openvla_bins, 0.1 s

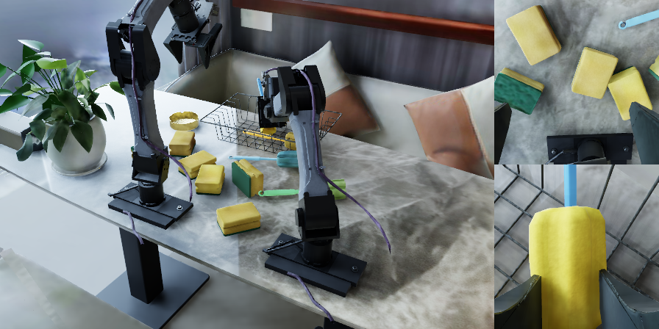R 69 -140 1602, -14 -11 98, 99 -8 13, 35. L -148 -289 1345, 25 56 79, 86 24 -45, 87. Camera 757, 0 -85 -52

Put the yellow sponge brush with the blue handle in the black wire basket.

128 129 129 129 128 128 64 128 128 128 128 128 128 255
